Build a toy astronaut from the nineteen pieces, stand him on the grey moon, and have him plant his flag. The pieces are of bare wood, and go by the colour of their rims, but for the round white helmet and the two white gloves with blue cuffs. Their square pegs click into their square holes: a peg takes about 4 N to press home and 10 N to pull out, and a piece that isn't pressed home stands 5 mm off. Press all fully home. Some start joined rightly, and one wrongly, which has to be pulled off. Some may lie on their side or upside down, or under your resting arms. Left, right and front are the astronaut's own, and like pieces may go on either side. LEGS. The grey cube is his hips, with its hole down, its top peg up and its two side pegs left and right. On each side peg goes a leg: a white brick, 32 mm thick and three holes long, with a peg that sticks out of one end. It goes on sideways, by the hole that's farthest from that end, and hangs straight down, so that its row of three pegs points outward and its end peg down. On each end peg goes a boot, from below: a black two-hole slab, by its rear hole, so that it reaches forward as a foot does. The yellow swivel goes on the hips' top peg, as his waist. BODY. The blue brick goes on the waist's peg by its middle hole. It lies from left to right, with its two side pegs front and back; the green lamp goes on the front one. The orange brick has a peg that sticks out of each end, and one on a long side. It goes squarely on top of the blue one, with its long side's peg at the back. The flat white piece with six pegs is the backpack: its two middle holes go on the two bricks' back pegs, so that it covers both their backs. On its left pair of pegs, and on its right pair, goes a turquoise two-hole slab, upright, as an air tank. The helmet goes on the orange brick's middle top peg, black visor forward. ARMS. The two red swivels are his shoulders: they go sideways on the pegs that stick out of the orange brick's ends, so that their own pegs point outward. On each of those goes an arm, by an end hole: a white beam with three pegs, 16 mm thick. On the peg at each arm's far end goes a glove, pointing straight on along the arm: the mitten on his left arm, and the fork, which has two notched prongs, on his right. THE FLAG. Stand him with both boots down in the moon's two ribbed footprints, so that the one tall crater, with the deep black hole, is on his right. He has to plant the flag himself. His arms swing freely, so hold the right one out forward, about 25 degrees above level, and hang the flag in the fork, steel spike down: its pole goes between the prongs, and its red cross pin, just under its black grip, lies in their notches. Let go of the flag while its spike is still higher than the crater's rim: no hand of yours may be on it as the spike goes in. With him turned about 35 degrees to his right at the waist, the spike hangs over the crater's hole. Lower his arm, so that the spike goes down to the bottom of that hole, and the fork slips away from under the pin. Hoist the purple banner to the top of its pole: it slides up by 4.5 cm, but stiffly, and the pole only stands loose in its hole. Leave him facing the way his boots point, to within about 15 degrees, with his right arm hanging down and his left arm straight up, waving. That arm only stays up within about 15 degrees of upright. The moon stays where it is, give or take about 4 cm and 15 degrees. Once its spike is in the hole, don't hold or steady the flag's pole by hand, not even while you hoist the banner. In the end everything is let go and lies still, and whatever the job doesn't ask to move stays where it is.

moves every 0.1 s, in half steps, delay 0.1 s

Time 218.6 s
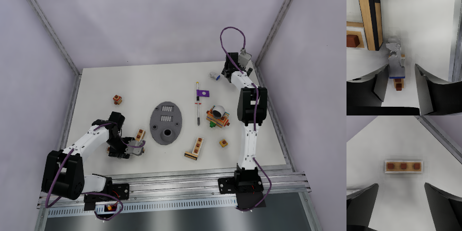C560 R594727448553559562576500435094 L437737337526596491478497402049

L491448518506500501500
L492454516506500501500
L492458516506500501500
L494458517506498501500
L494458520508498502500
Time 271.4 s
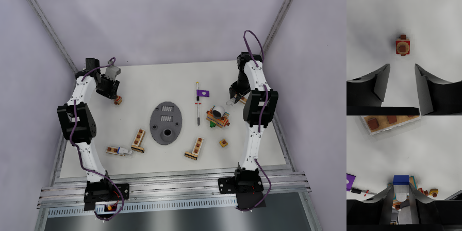C560 R583722402512599496556490418030 L418721413524587544587501450049

R508494497498446517490
R510494498498444517490
R509494500499442515490
R511494501501442516490
R511494501501442516490
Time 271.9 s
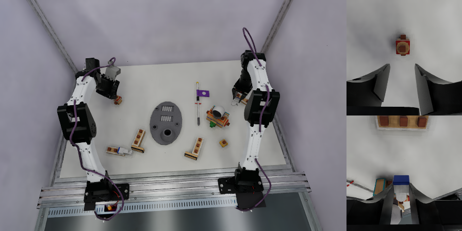C560 R586720402508600498579492439030 L418721413524587544587501450049

R512496502502442517490
R513496505503440515490
R515496506503440515490
R514496507506440514490
R515496510506440514490
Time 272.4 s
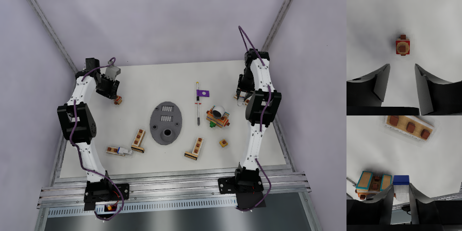C560 R590719402504600500595496468030 L418721413524587544587501450049

R515498510506440514490
R515496515508440515490
R515498515509440514490
R515500515509440514490
R514502516511440514490
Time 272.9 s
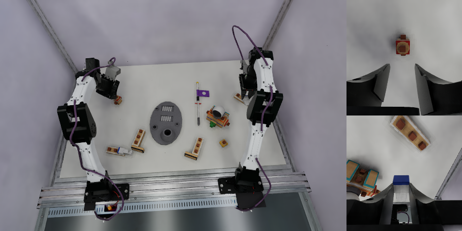C560 R595718403500600503600500502030 L418721413524587544587501450049

R514502521511440514490
R515502523513440514490
R513502527514440512490
R511504526514440512490
R512506529517440511490
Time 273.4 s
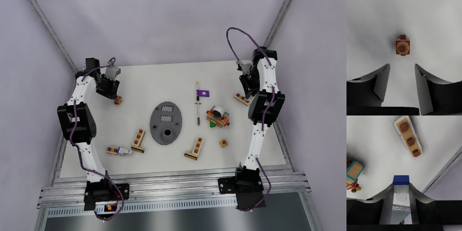C560 R600717405496600506594502535030 L418721413524587544587501450049

R512510533517440511490
R513512536520440510490
R512520538520442510490
R511528540520444510490
R508534540520452510490
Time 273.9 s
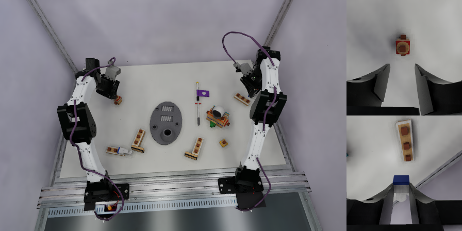C560 R605718408492599510577500564030 L418721413524587544587501450049

R507538539519460507490
R500530534516474508490
R494528524513484509490
R489524517510490512490
R486526509507494513490
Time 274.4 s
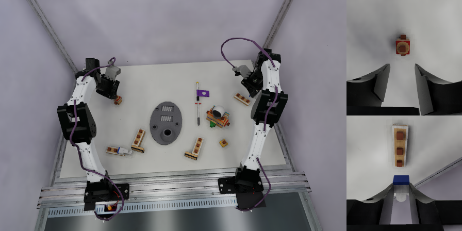C560 R607723411490599513563496577030 L418721413524587544587501450049

R486518509507496513490
R486518509507498513490
R485516508508500511490
R486516506505500512490
R486510506506500510490
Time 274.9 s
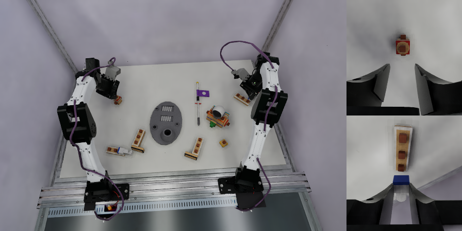C560 R607728410489599510562499578030 L418721413524587544587501450049

R487498511509500509490
R487498511509500509490
R486498509508500511490
R486498509508500511490
R486498509508500511490
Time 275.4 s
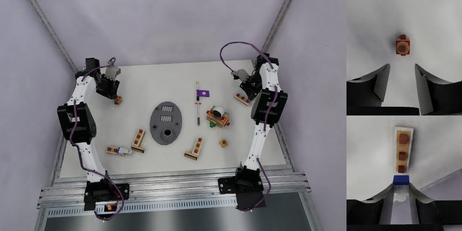C560 R607729411489599511562499578030 L418721413524587544587501450049

R487496507507500508490
R492492507506500505490
R495488504507500504490
R498484504
R502484501
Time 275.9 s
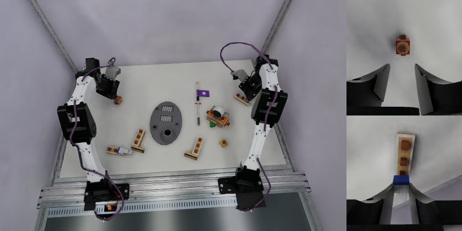C560 R605730411484598512562500578030 L418721413524587544587501450049

R504486502
R502492501
hold
hold
hold
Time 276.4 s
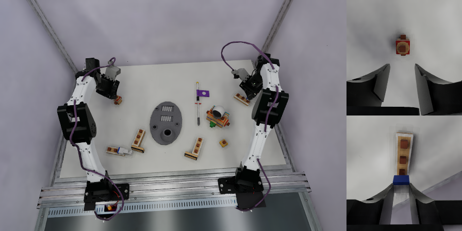C560 R605728412484598515562498578030 L418721413524587544587501450049

R498506504498508499490
R498510508498516499490
R497510510498516499490
R498516508498514499490
R501520507496510498490
R501520507496508498490
R500520504496506498490
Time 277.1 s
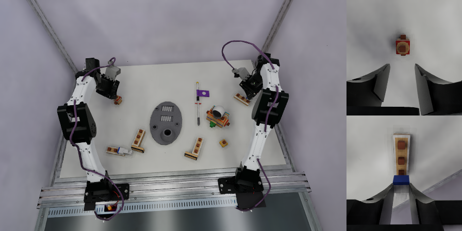C560 R605728412485598516566498575030 L418721413524587544587501450049

R501520503496504498490
R503520504496504498490
R502520501495504497490
R500520500494504499490
R500520500494504499490
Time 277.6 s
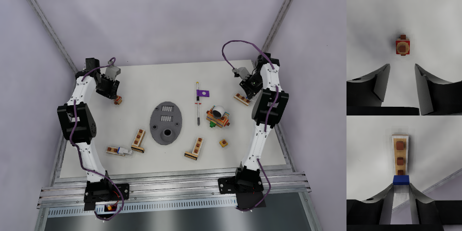C560 R605728413485597517567498574030 L418721413524587544587501450049

R503520499
R502518501
R502512501
hold
R499494502
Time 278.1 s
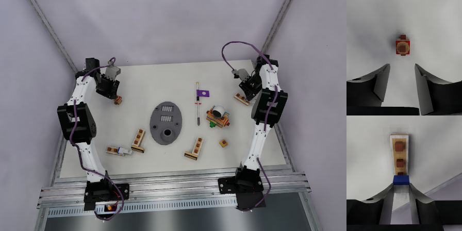C560 R606731412486598514569500573030 L418721413524587544587501450049

R499492502
R497494501
R496498498
R497500496
R497500496
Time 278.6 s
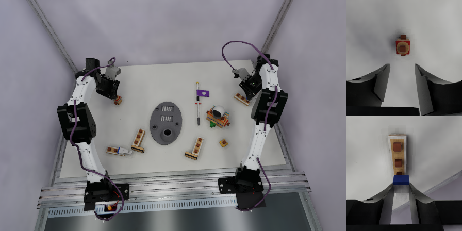C560 R606731413486598515569499573030 L418721413524587544587501450049

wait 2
R493502496
R488504496
R488504496
R488504496
R493502496
R495500497
R496500495
R497500496
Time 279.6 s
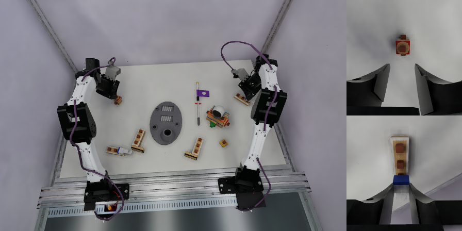C560 R605731413486598514569500573030 L418721413524587544587501450049

R496500498
R498494504
R498492504
R500488504
R501488503
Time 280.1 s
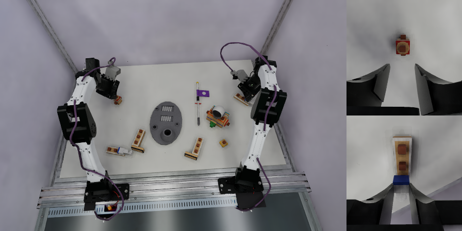C560 R605733412485598513569501573030 L418721413524587544587501450049

R501488503
R499488502
R499492502
R500496500
hold
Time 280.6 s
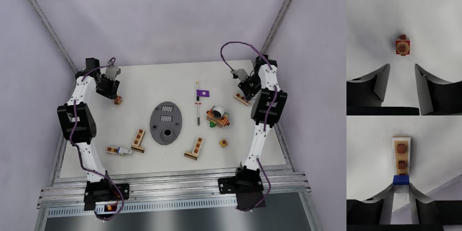C560 R605731412486598514569499573030 L418721413524587544587501450049

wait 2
R502504501
R501504503
R501508503
R501512503
R501514503
R502518501
R502518501
R500516500
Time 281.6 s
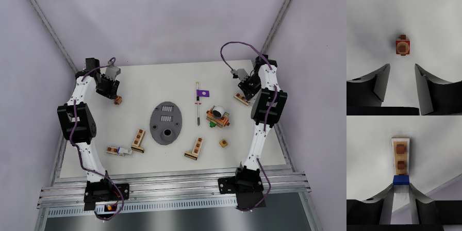C560 R605732413486598515569499573030 L418721413524587544587501450049

R502510501
R502510501
R502510501
R500510500
R502510501
R500510500
R501510498
R501510498
R501510498
R501510498
R499510497
R497512492494494499490
R496514487491488495490
R494514486492496498490
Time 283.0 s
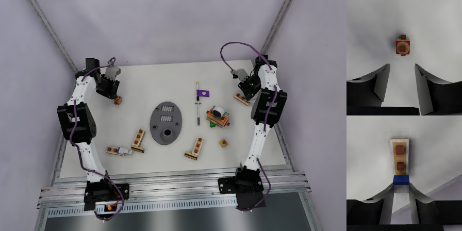C560 R605732413486598516569498573030 L418721413524587544587501450049

R491514486491506500490
R495514484491500500490
R499508484490492497490
R495508484491498500490
R491508486490506502490
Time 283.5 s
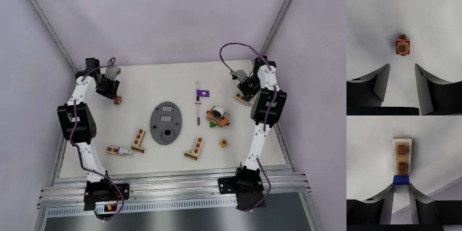C560 R604733412486598514568499573030 L418721413524587544587501450049

R494508486491502500490
R497508485492494498490
R497508492494494499490
R499506497496496498490
R498506499
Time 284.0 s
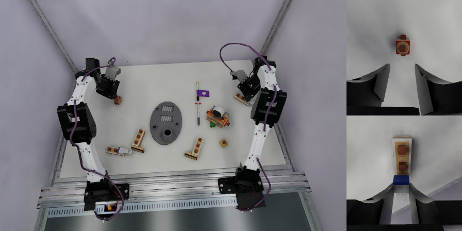C560 R604733412487598514568499573030 L418721413524587544587501450049

R501504503499498497490
R500504504
R500504504
R500504504
R500504504
R500504504
R500502504
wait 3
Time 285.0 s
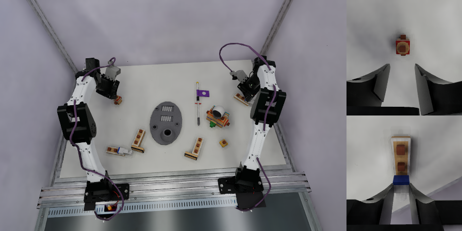C560 R605733412488598513568499573030 L418721413524587544587501450049

R496500503
R496500503
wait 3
R497518496
R497534492500500504490
R497536492
R497536489497500505490
R497544485492500507490
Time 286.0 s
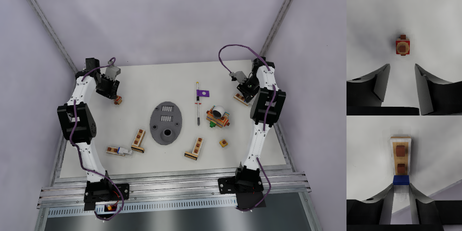C560 R605735412488599512568499574030 L418721413524587544587501450049

R495544484492500507490
R495542484492500507490
R495542484492500507490
R497530489497500505490
R498518495500500504490
R499512497
R500504500503500504490
hold
R500504500
R500504500
R500504500
R500504500
R500504500
R500504500
R500504500
R500504500
R500504500
hold
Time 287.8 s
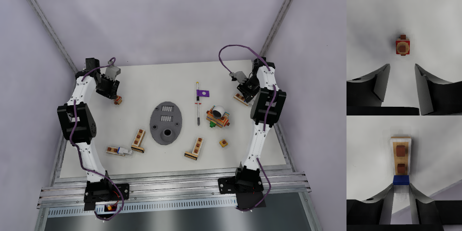C560 R605735412488598513567499574030 L418721413524587544587501450049

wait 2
R498520495498508504490
R496536487493514505490
R494548481489518508490
R491558478485522508490
R492558476485510508490
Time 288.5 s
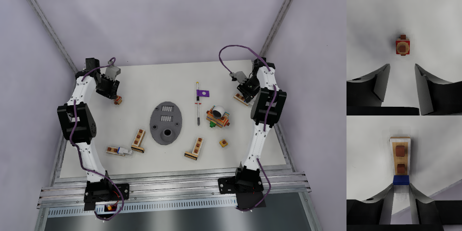C560 R605735412488598514568498573030 L418721413524587544587501450049

R494558477483500507490
R495556475483488507490
R495556475484480505490
R495552475484476505490
R496548478485476503490
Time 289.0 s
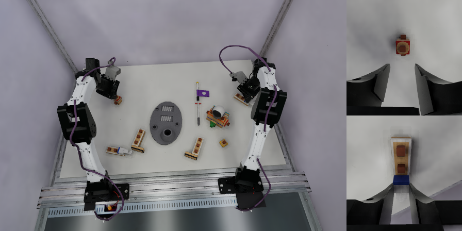C560 R605736412487598514566498575030 L418721413524587544587501450049

R497534485490490502490
R499518493493504501490
R500510496496510500490
R501502498497514501490
R501502498497514501490
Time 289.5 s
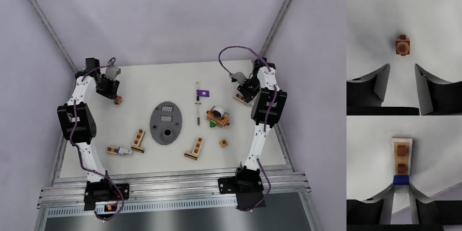C560 R605736412486598514563498578030 L418721413524587544587501450049

R501502498497512501490
R501504498497510501490
R501502498498508499490
R503504495496508498490
R504504493495508497490
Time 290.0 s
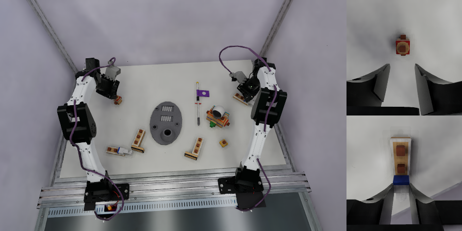C560 R605736413485598516564497576030 L418721413524587544587501450049

R504504493495506497490
R504502493495504497490
R504504493495504497490
R504502493
R504502493
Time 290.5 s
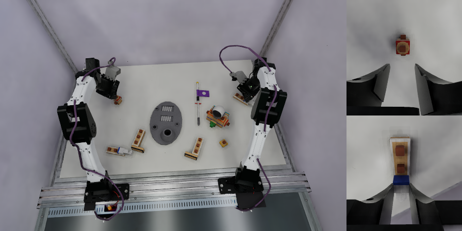C560 R604736413485598516567498574030 L418721413524587544587501450049

R504502493
R505502496
R500502491496498500522 L500500500500498500510
R495502488493498501522 L500500500500498500510
R498486486493498501520 L500500500500498500507
